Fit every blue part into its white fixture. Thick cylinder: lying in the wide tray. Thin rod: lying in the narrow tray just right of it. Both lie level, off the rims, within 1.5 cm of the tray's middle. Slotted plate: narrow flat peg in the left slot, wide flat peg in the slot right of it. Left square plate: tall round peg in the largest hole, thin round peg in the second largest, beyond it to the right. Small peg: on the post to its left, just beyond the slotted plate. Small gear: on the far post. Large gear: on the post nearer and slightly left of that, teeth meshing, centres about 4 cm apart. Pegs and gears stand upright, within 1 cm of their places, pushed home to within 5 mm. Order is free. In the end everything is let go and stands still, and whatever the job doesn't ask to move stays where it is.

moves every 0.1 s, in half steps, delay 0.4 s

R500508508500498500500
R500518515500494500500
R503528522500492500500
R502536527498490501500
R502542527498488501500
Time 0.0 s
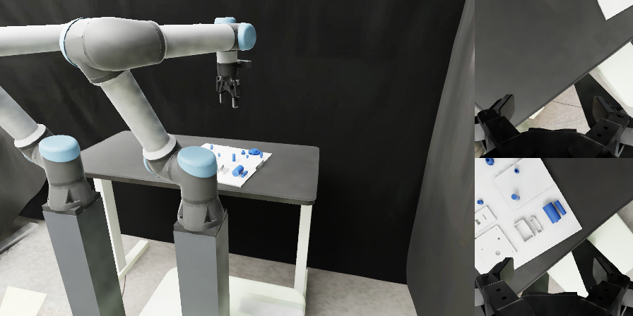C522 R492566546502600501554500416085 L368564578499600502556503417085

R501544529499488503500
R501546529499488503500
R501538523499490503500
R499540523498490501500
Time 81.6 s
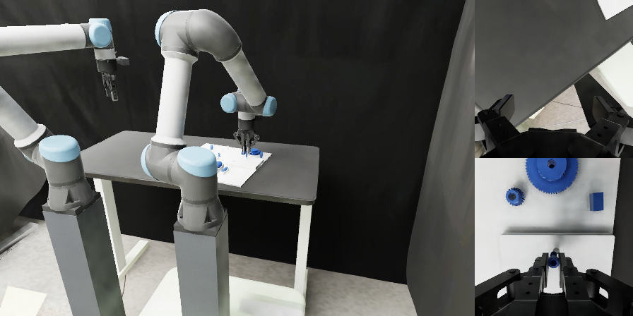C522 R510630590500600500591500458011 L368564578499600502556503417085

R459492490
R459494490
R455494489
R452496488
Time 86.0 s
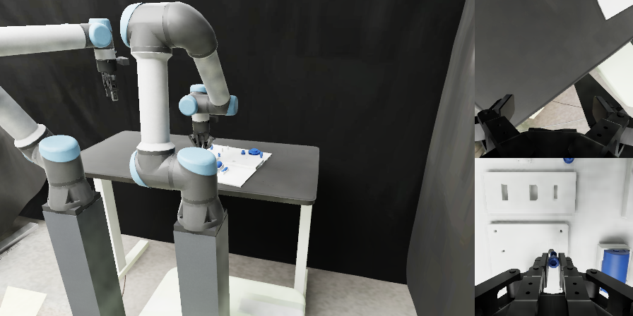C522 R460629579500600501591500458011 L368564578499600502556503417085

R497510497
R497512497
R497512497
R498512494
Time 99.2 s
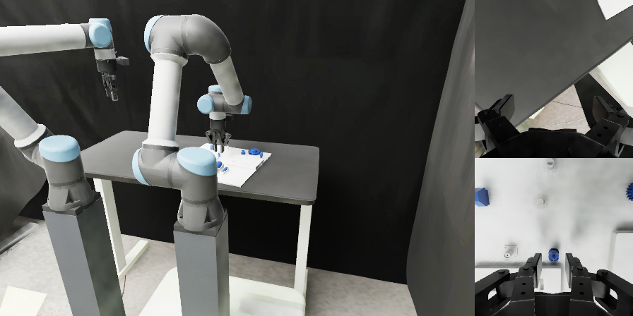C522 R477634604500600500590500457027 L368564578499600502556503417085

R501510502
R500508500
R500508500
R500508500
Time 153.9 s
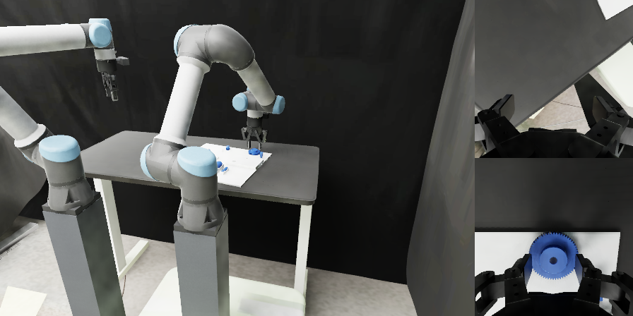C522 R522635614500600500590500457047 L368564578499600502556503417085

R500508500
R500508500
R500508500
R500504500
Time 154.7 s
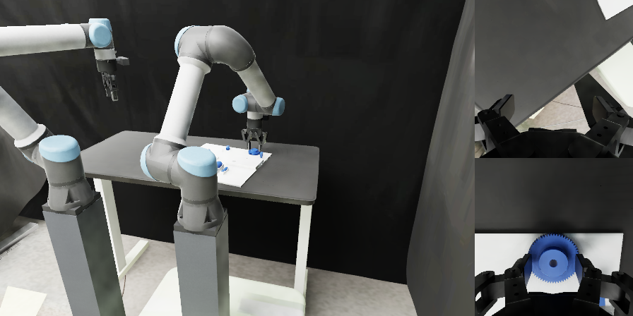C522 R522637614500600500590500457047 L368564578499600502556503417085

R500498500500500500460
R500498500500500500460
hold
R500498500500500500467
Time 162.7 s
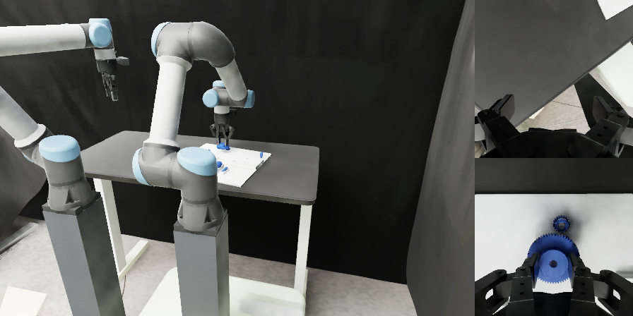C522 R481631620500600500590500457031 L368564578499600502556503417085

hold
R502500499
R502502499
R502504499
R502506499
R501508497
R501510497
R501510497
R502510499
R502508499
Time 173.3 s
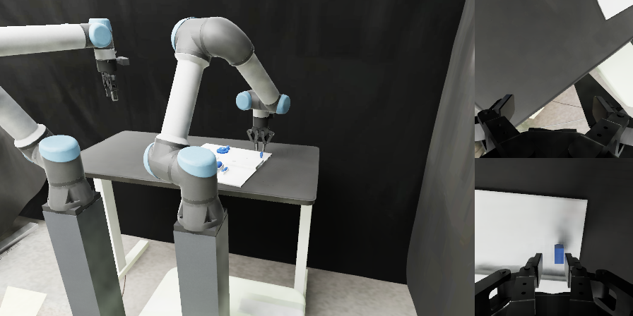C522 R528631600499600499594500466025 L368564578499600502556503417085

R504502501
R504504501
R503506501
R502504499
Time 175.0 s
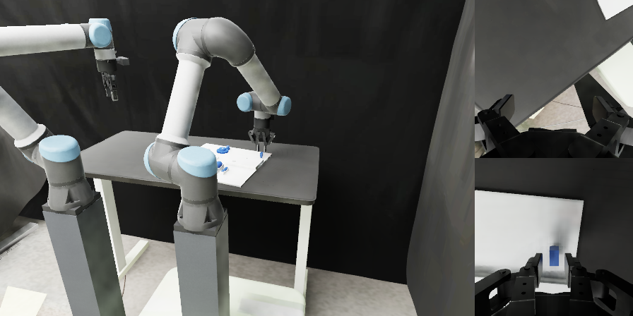C522 R529633599500600500594500466025 L368564578499600502556503417085

R500508500
R500508500
R500508500
R500508500
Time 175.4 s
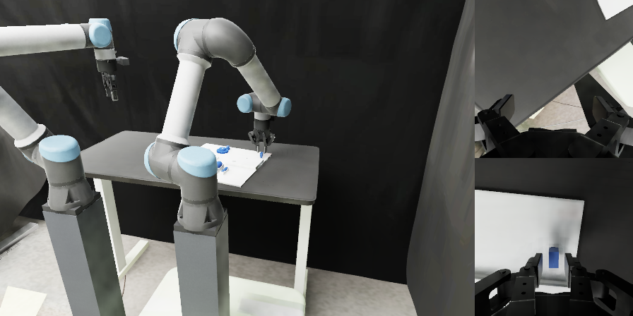C522 R529634599500600500594500467025 L368564578499600502556503417085

R500508500
R500508500
R500508500
R500508500
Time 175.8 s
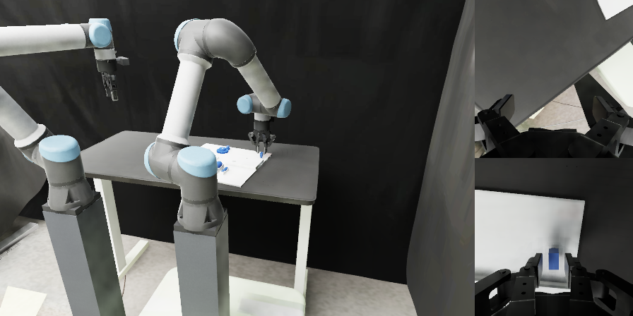C522 R529635599500600500594500467025 L368564578499600502556503417085

R500504500
hold
hold
hold
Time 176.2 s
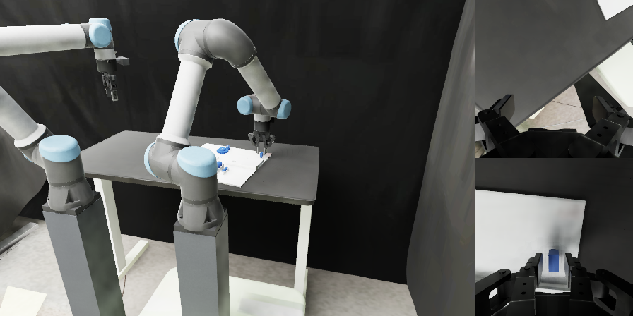C522 R529636599500600500594500467025 L368564578499600502556503417085

R500500500500498500475
R500500500500498500475
R500500500500498500475
hold
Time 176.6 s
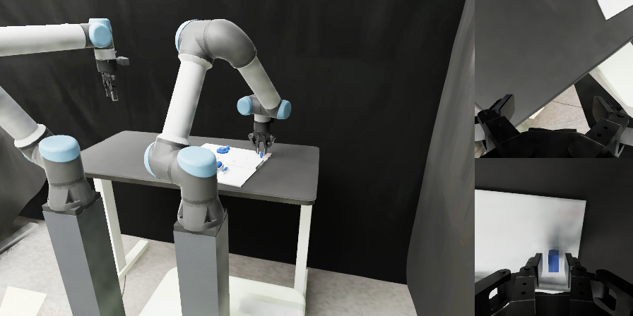C522 R529636599499600500594500467025 L368564578499600502556503417085

R500500500500500500489
R500500500500500500489
R500500500500500500489
hold
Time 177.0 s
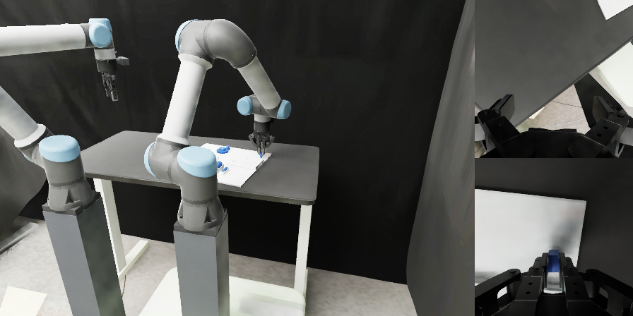C522 R529636599500600500594500467011 L368564578499600502556503417085

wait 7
R500492500
R500486500
R494482500
R490478501
R480474502
R470474503502502499490
R463474503
R457476503
R453478502
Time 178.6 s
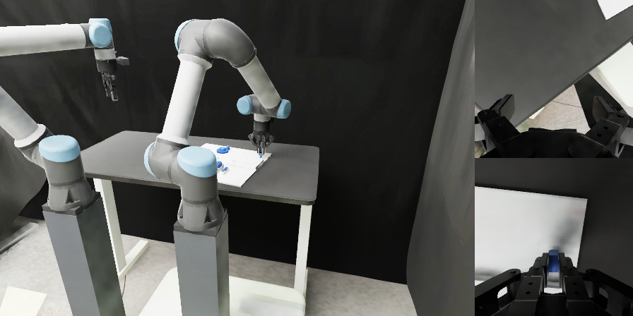C522 R529635599499600499594501467011 L368564578499600502556503417085

R451480503500502500490
R450482501
R448484502
R448484502501502497490
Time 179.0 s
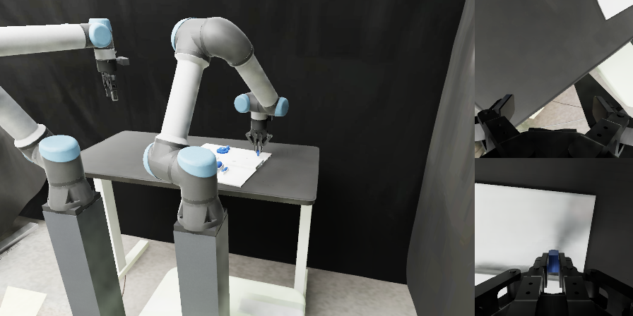C522 R524633599499600500594501467011 L368564578499600502556503417085

R458486501
R458486501501502497490
R458486501
R456486501
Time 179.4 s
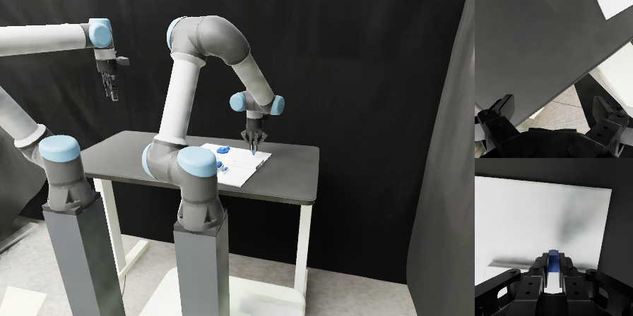C522 R518632599499600499594501466011 L368564578499600502556503417085

R453486502502502499490
R451486503
R450486501
R448486502500504500490
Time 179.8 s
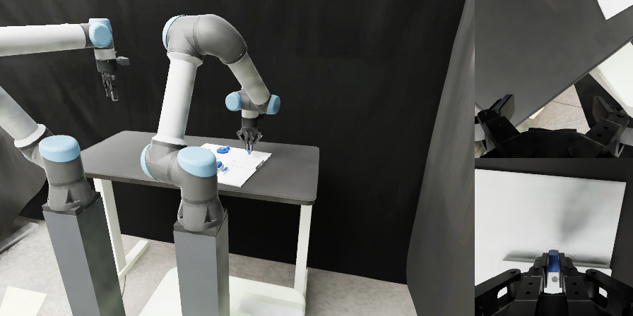C522 R514631599500600499594500465011 L368564578499600502556503417085

R448486502
R459488502
R459490502
R458490501
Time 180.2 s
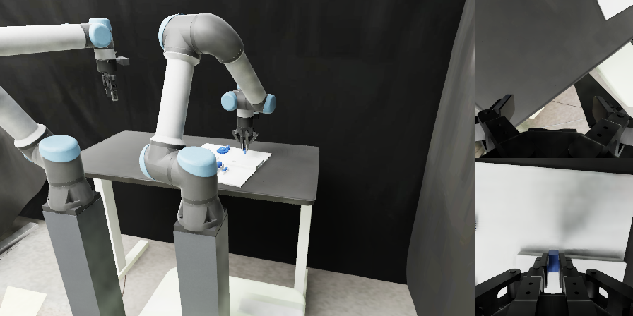C522 R507630599499600499593500464011 L368564578499600502556503417085

R454490500
R452490500
R450490501502502499490
R448490502
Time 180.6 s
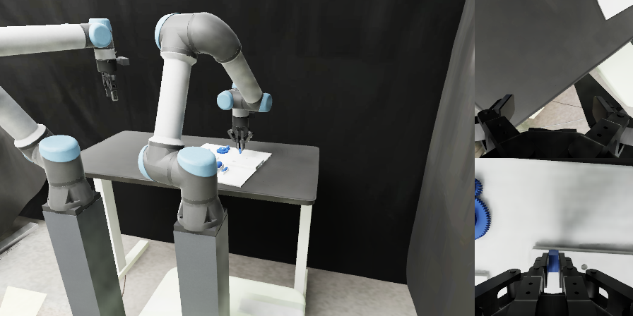C522 R503630599499600499593500463011 L368564578499600502556503417085

R448490502
R448490502
R458490501
R458490501502502499490
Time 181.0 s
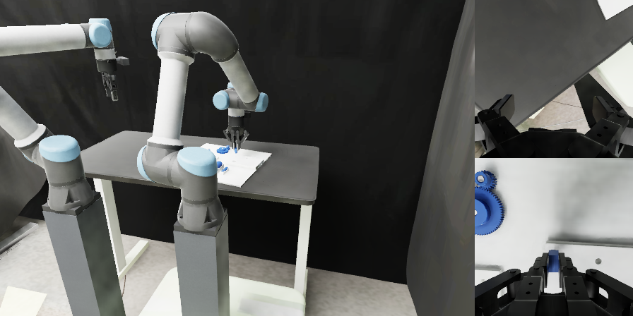C522 R497629599499600499593500463011 L368564578499600502556503417085

R458490501
R454490502
R453492502
R450492501502502499490
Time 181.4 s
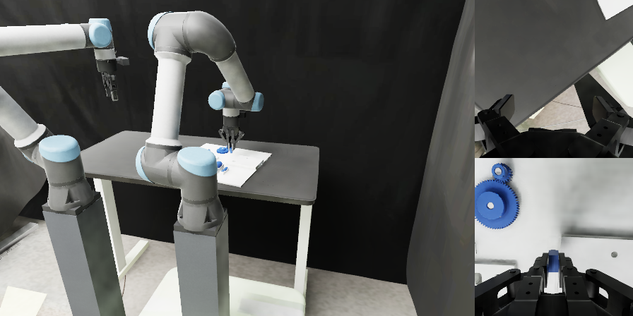C522 R492629599499600499592500462011 L368564578499600502556503417085

R448492502
R448492502
R448492502502504499490
R448492502
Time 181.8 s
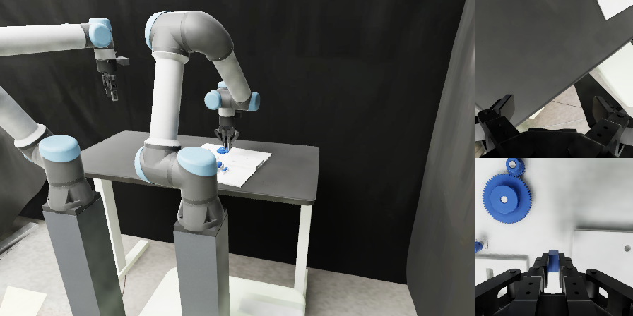C522 R487629599499600499592500461011 L368564578499600502556503417085

R448492502
R448494502
R448494502
R450494501
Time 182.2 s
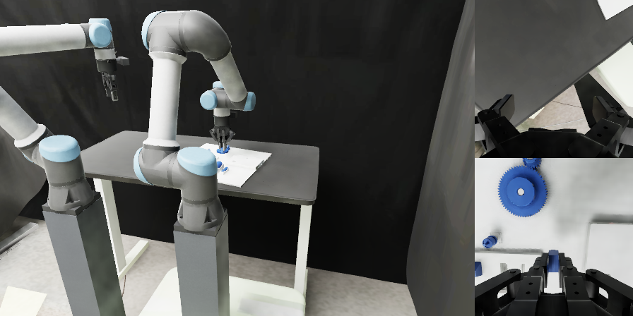C522 R481629599499600499592500460011 L368564578499600502556503417085

R453494502
R454494502502502499490
R461494502
R465496501
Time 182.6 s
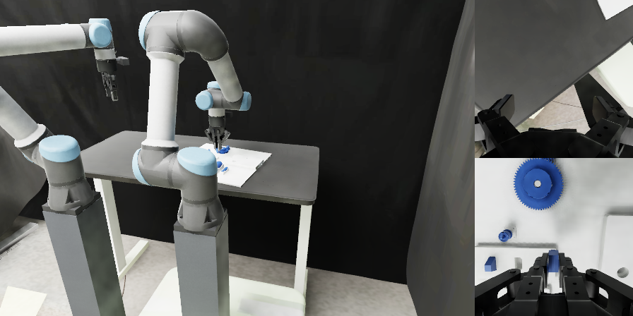C522 R475629599499600499591500459011 L368564578499600502556503417085

R467496502
R469498501
R471498501
R473498502
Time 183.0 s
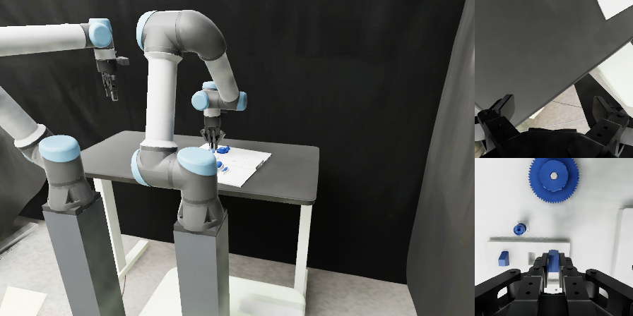C522 R470629599499600499591500459011 L368564578499600502556503417085

R477500501
R479500500500502500490
R484500501
R485502500
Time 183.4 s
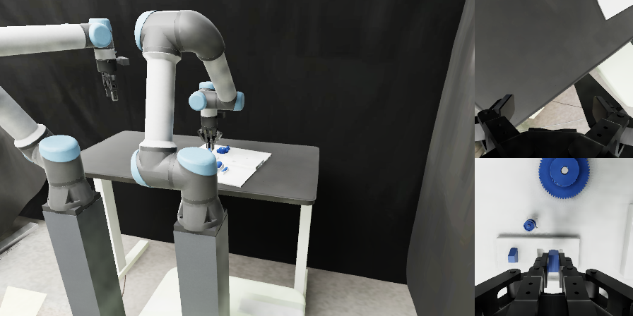C522 R467629599500600500591500458011 L368564578499600502556503417085

R485502500
R487504500
R487504500
R490504501
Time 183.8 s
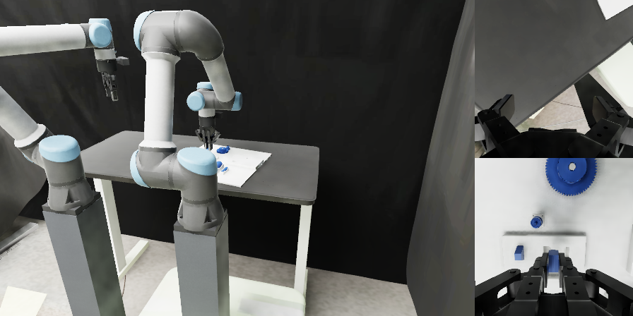C522 R465630599500600500591500458011 L368564578499600502556503417085

R492504500
R494506500
R496506501
R496508501
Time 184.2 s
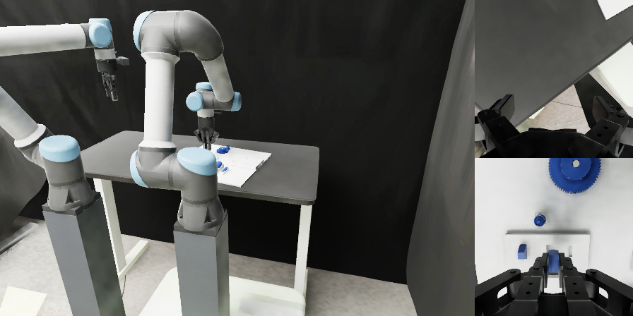C522 R464630599500600500591500457011 L368564578499600502556503417085

R496508501
R496508499
R496508499
R496508499
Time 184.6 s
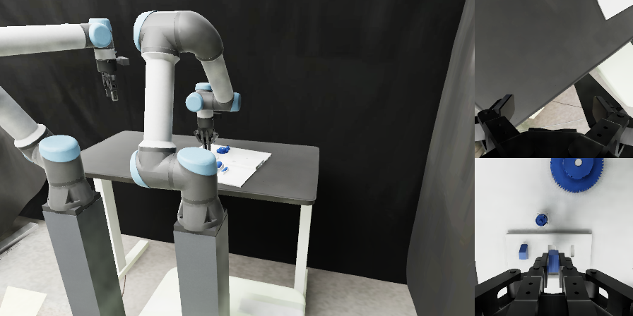C522 R463631599500600500591500457011 L368564578499600502556503417085

R497508499
R498508501
R498508501
R498506501
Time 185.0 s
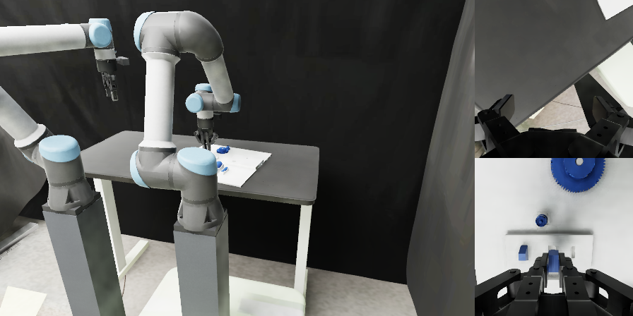C522 R463632599500600500591500457011 L368564578499600502556503417085

R498504501
hold
hold
hold
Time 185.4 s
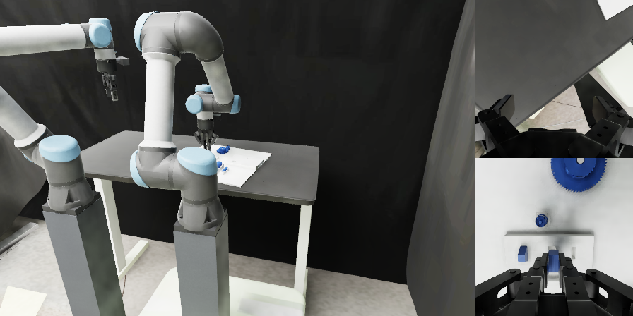C522 R463633599500600500591500457011 L368564578499600502556503417085

hold
R497502499
R497504499
R498506501
R498508501
R500506500
R500508500
R500508500
R500508500
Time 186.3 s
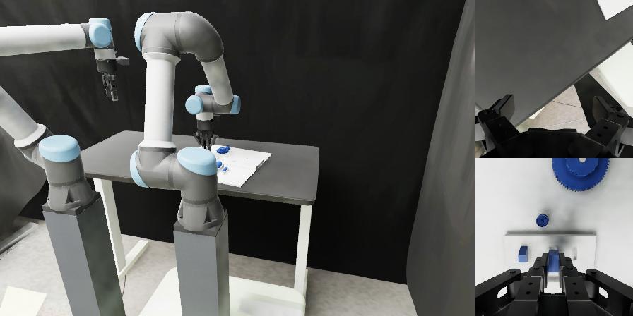C522 R463634599500600500591500458011 L368564578499600502556503417085

R500508500
R500508500
R502508499
R502508499
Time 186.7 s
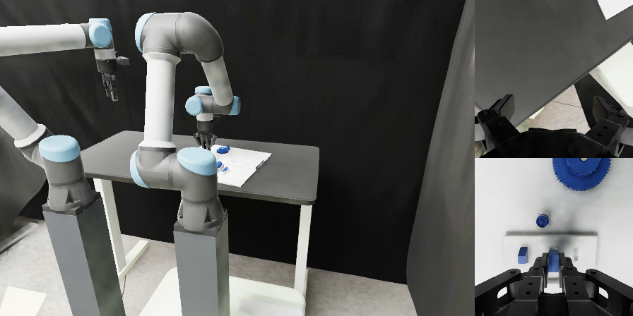C522 R463634599500600500591500458011 L368564578499600502556503417085

R502508499
R502508499
R503506501
R503506501
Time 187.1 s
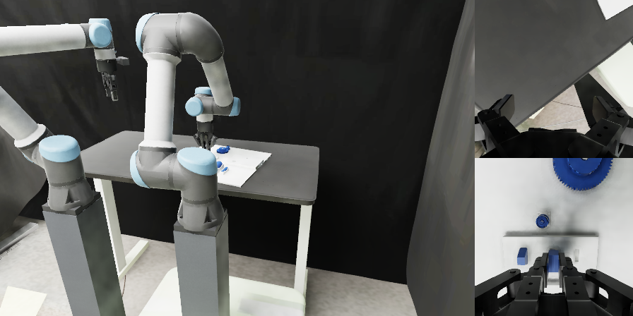C522 R463635599500600500591500458011 L368564578499600502556503417085

R503506501
R502504499
hold
hold
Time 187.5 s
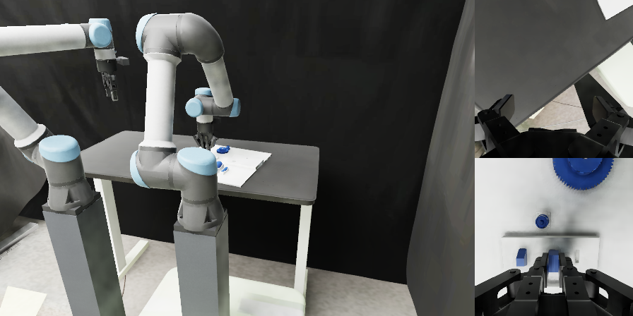C522 R463636599500600500591500458011 L368564578499600502556503417085

hold
R502500499500500500514
R500500500500500500511
R500500500500500500511
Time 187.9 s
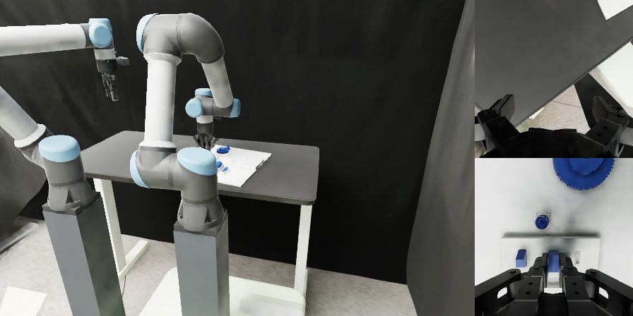C522 R463637599500600500591500458011 L368564578499600502556503417085

R500500500500500500511
hold
hold
hold
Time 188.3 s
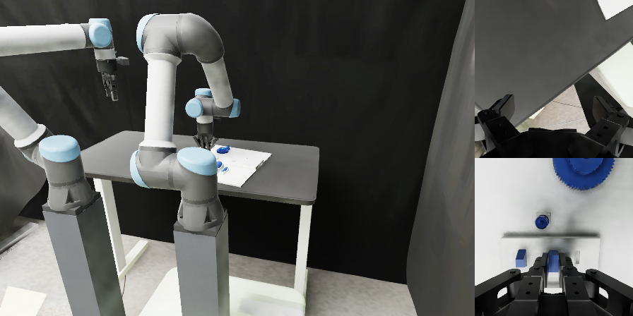C522 R463637599500600500591500458020 L368564578499600502556503417085

hold
R500488500
R500476500
R501464502
R501464504
R502458506502500499540
R502454506502500499540
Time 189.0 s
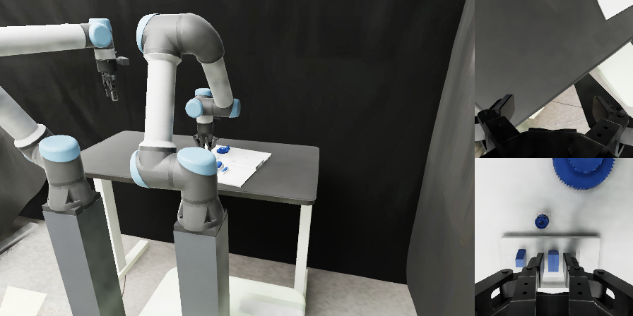C522 R462637598500600499591500458022 L368564578499600502556503417085

R502448506502500499540
R502444506502500499540
R502440506502500499540
R502440506502500499533
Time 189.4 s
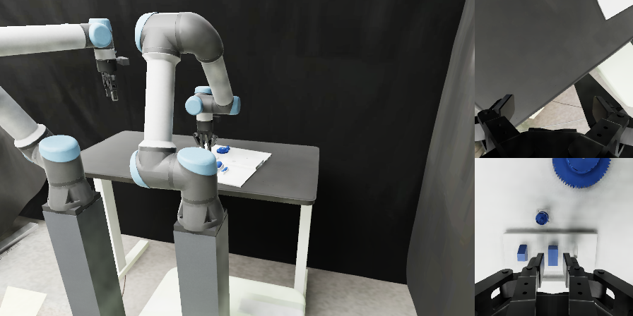C522 R462633598499600499591500458029 L368564578499600502556503417085

R502440506502500499523
R502440506502500499523
R502440506502500499510
R502438506
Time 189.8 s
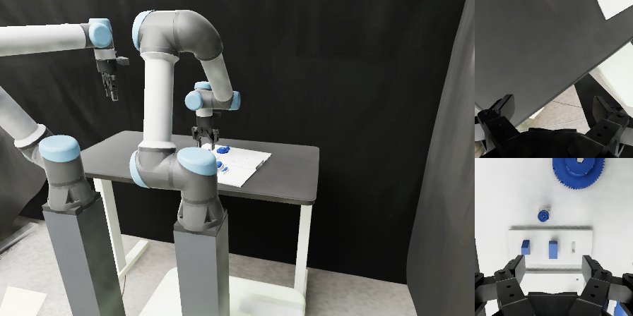C522 R462628598499600499591500458062 L368564578499600502556503417085

R502438506
R502438506
R502438506
R502438506
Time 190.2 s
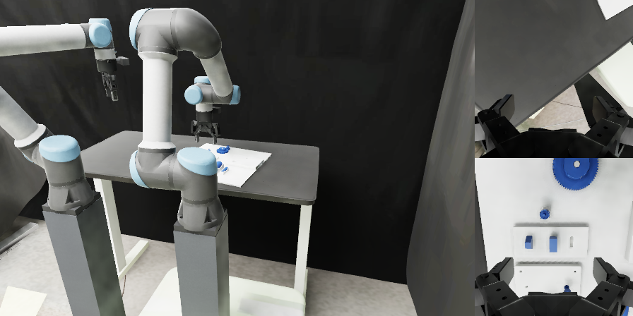C522 R462621598499600498591500458085 L368564578499600502556503417085

R502438506
R502440506
R502452506
R502464506
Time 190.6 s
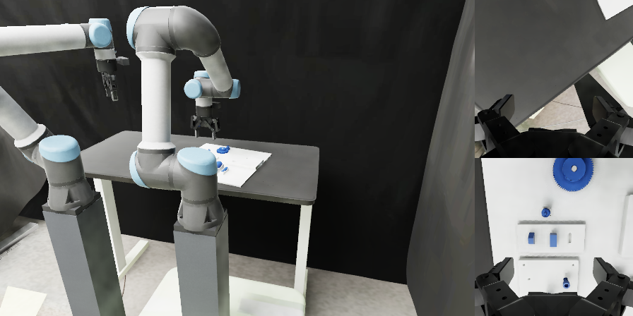C522 R462616598499600498591500458085 L368564578499600502556503417085

R502474506
R501482504
R501486504
R501492504
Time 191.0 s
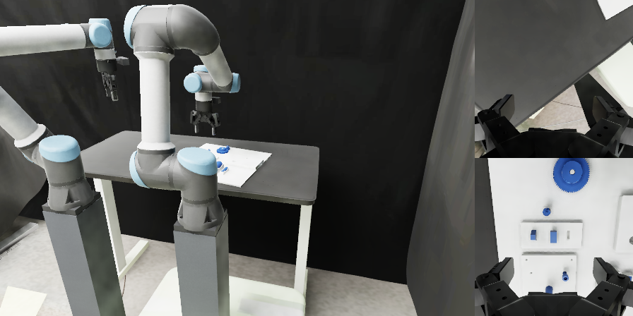C522 R462610598499600498591500458085 L368564578499600502556503417085

R501496502
hold
hold
R500504500
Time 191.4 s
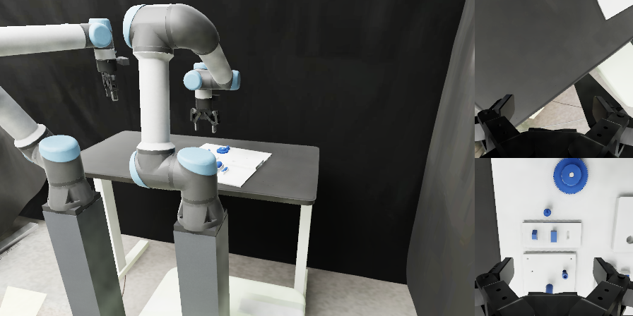C522 R463608599500600499591500458085 L368564578499600502556503417085

R500504500
R500504500
R499504498
R499504498
R499504498
R499504498
R499504498
R499504498
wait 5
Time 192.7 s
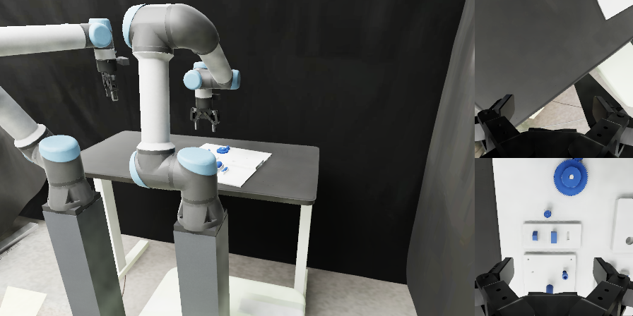C522 R463608599500600500591500458085 L368564578499600502556503417085

hold
hold
hold
hold
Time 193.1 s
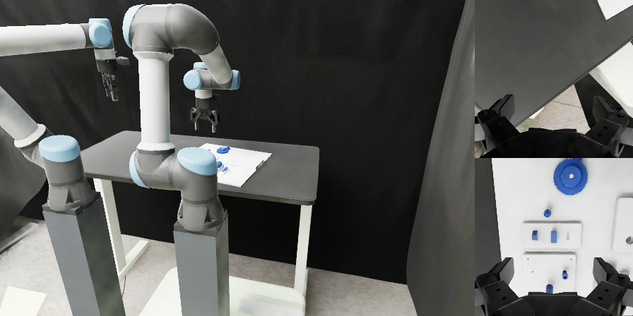C522 R463608599500600499591500458085 L368564578499600502556503417085

done
